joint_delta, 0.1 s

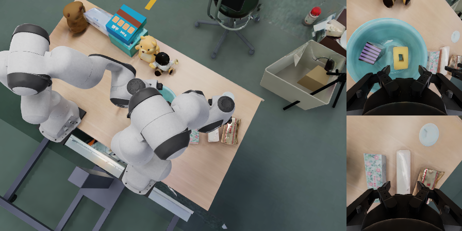R joints -3 3 -25 -160 3 162 -107, 331 -437 64, 0 -1 -100, 51 -86 1, 80. L joints -55 6 -4 -151 3 170 -132, 247 -172 107, 12 -20 -97, 42 -88 24, 85. Camera -48 -416 1468, 21 12 -97, 51 -86 0

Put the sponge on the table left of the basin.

R500500500500500500500501 L491580515505516594488500
